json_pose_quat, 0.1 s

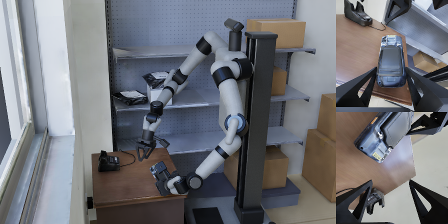R 439 138 122, 23 26 -94, 33 89 32, 88. L 342 240 52, 12 -94 -32, -88 -25 40, 67. Camera 494 1736 935, -10 -93 -34, -99 11 0
{"right": {"position": [0.439, 0.138, 0.122], "rotation": [0.089, 0.183, 0.967, 0.151], "gripper": 0.088}, "left": {"position": [0.342, 0.240, 0.052], "rotation": [0.469, 0.712, -0.392, 0.345], "gripper": 0.067}}

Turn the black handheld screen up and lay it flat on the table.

{"right": {"position": [0.439, 0.147, 0.125], "rotation": [0.111, 0.185, 0.959, 0.182], "gripper": 0.090}, "left": {"position": [0.353, 0.254, 0.069], "rotation": [0.500, 0.726, -0.327, 0.341], "gripper": 0.056}}
